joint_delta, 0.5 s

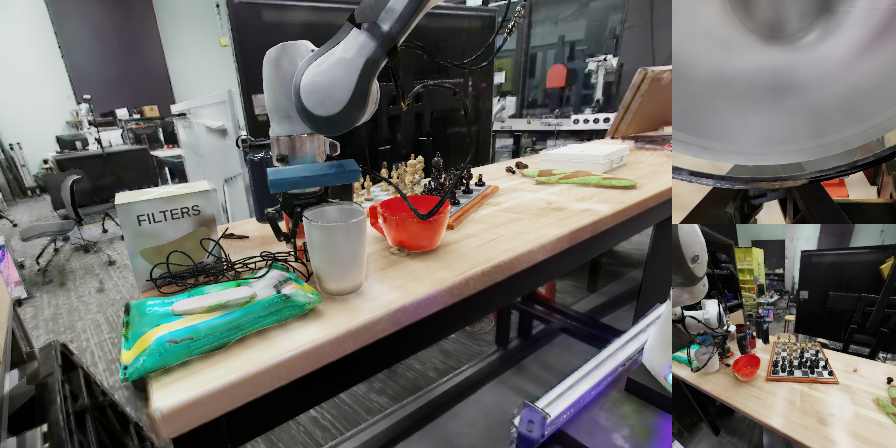R joints 8 17 28 -122 -12 137 63, 461 339 23, 2 0 -100, 31 95 1, 45. Camera -71 580 266, 83 -47 -31, -52 -85 -8

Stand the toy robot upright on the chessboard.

R488462509561537408464460
